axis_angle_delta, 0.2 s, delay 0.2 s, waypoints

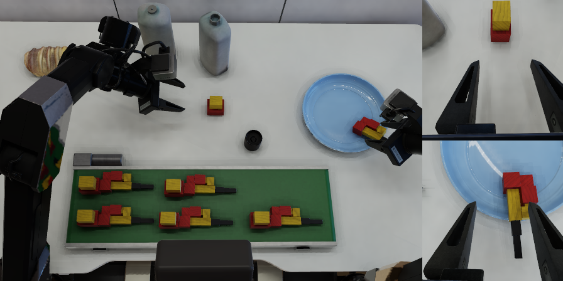R 315 -357 84, 44 38 -82, 71 -71 5, 52. L 400 57 71, 2 -78 -63, -100 -2 -1, 53. Camera 1 2 865, 35 -2 -94, 0 -100 2

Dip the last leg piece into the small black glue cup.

right position: -0.2 -3.7 0.3; rotation: -0.29 0.67 0.68 4.4; gripper: 5.2
left position: -0.2 -2.8 -1.8; rotation: 0.82 0.56 -0.13 0.9; gripper: 5.4
